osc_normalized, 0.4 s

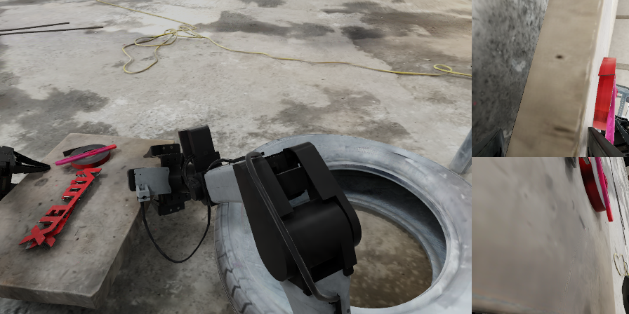R 412 179 144, 35 84 -42, 53 20 83, 98. L 386 441 127, 62 -67 -42, 29 -30 91, 58. Camera -126 -109 630, 79 15 -59, 18 -98 0

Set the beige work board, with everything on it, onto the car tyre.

[0.072, -0.096, 0.068, 0.047, 0.034, -0.080, -0.95, 0.046, -0.060, 0.093, 0.002, -0.003, -0.008, -0.05]
